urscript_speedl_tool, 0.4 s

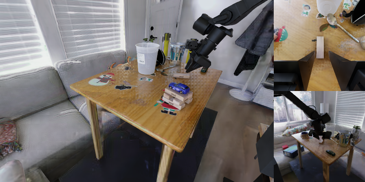R 243 221 570, -46 88 11, 20 -2 98, 38. Camera 264, 0 52 86, 100 0 0

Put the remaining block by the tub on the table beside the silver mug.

speedl(in_tool([0.006, -0.006, 0.027, 0.00, 0.00, 0.00]), a=5)
rq_move(141)
